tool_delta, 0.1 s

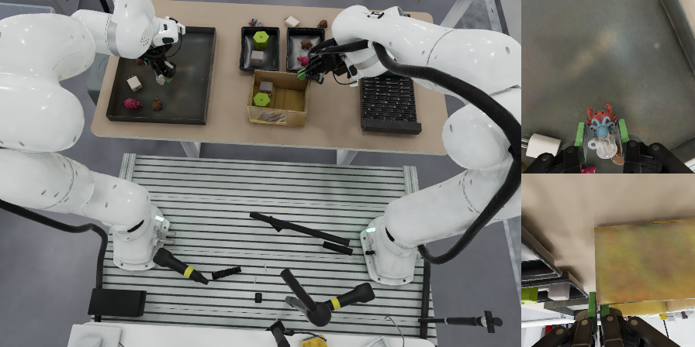R 138 896 667, -64 77 9, -14 0 -99, 4. L -320 923 685, 0 100 0, 83 0 -56, 35. Camera 988, 0 94 34, 100 0 0

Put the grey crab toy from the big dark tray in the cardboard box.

R500500500500500500496 L516556480503498486478
